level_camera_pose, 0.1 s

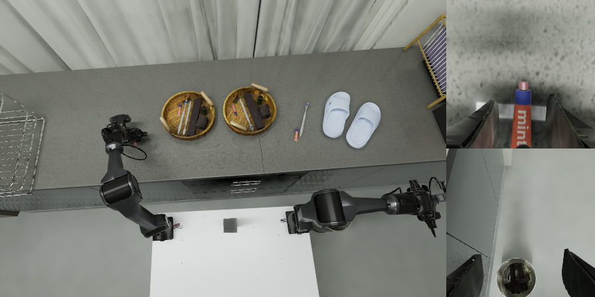R 665 868 99, 66 74 10, 15 -1 -99, 60. L -439 1004 415, -6 93 35, 99 0 15, 35. Camera 1017, -3 94 33, 100 3 0
R666717275566574510515499401060 L390751354494593535599500515035

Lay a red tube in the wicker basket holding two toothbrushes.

R666717275566574510515500401060 L390751354494593535599500515033
